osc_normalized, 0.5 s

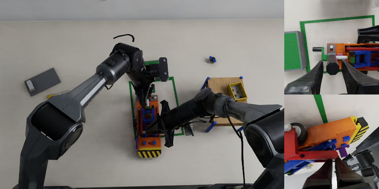R 216 -31 67, -19 72 -66, -96 0 27, 6. L 354 -24 100, 0 -26 -97, -100 -3 1, 36. Camera 3 3 850, 41 -1 -91, -2 -100 0

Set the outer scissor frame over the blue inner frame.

[0.000, 0.000, 0.000, 0.000, 0.000, 0.000, 1.00, 0.000, 0.030, 0.133, -0.001, -0.001, 0.001, 0.27]
